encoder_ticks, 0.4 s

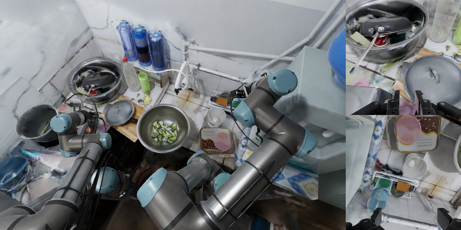R joints 45 -127 110 -94 -71 -41, 370 -350 426, 47 -1 -88, 1 100 0, 88. L joints 97 -117 148 -158 -91 -176, 366 464 200, 60 6 -79, 5 -100 -3, 28. Camera -114 -50 1077, 49 3 -87, 6 -100 -1
2561,607,3298,979,1241,1584,88,3155,714,3731,250,1014,50,28

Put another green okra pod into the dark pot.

2561,607,3298,979,1241,1584,88,3199,1084,3645,-29,988,85,28
